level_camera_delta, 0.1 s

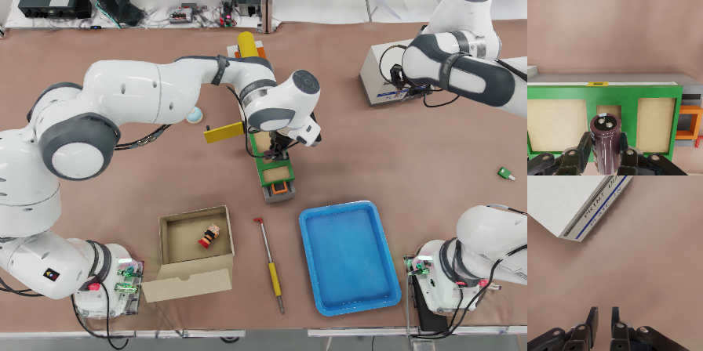R 406 799 557, 0 100 0, 79 0 -61, 15. L 22 920 427, -18 98 -4, 23 0 -97, 29. Camera 1053, -1 94 35, 100 1 0

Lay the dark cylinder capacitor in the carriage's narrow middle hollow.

R500500500500500500499 L501511500500500499471
